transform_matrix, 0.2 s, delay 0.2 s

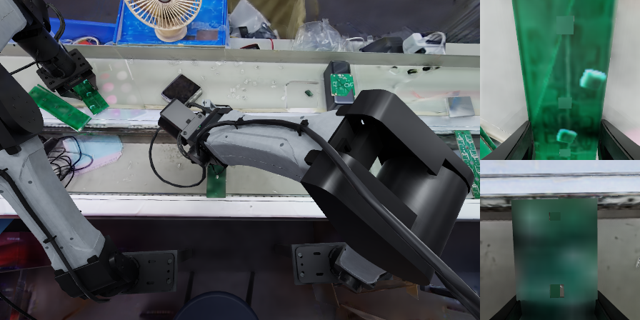R 271 36 113, 33 -1 -94, -5 -100 -1, 45. L 443 377 128, 1 0 -100, 63 -78 0, 44. Camera 57 5 682, 31 -4 -95, -4 -100 3
right matrix: 0.943 -0.053 0.327 0.271 -0.053 -0.999 -0.010 0.036 0.328 -0.008 -0.945 0.113; gripper: 0.045
left matrix: 0.779 0.627 0.005 0.443 0.627 -0.779 0.004 0.377 0.007 0.000 -1.000 0.128; gripper: 0.044

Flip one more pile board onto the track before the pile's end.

right matrix: 0.944 -0.061 0.323 0.277 -0.060 -0.998 -0.010 0.035 0.323 -0.010 -0.946 0.112; gripper: 0.034
left gripper: 0.039
